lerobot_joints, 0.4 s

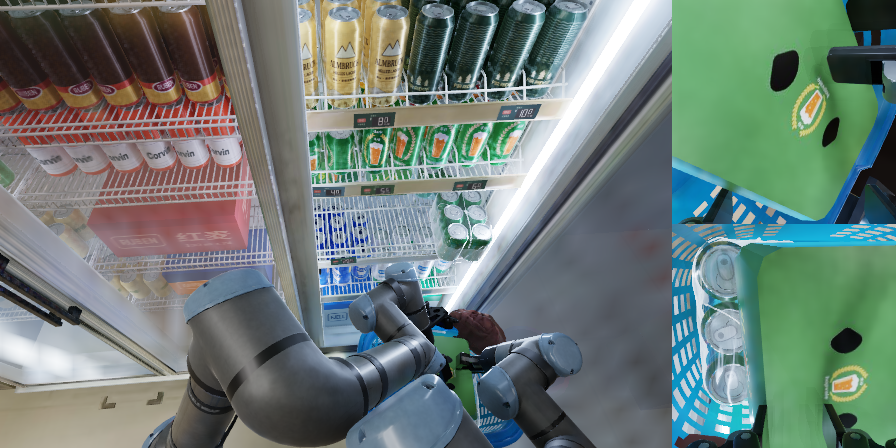R joints 31 -99 146 -131 -74 130, 317 -338 -57, 17 23 -96, 15 95 26, 41. L joints 37 -59 108 -125 -133 6, 281 -240 -67, -65 -28 -71, -54 -49 69, 88. Camera 73 2 890, 60 0 -80, -1 -100 0
{"right_j1.pos": 31.5, "right_j2.pos": -98.6, "right_j3.pos": 145.7, "right_j4.pos": -131.0, "right_j5.pos": -74.4, "right_j6.pos": 130.2, "right_grip.pos": 47, "left_j1.pos": 37.4, "left_j2.pos": -58.9, "left_j3.pos": 107.7, "left_j4.pos": -125.3, "left_j5.pos": -132.9, "left_j6.pos": 5.6, "left_grip.pos": 100}

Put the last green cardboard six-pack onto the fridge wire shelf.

{"right_j1.pos": 30.5, "right_j2.pos": -99.5, "right_j3.pos": 144.7, "right_j4.pos": -128.9, "right_j5.pos": -74.5, "right_j6.pos": 129.2, "right_grip.pos": 46, "left_j1.pos": 38.0, "left_j2.pos": -60.0, "left_j3.pos": 108.5, "left_j4.pos": -124.4, "left_j5.pos": -132.8, "left_j6.pos": 6.4, "left_grip.pos": 100}
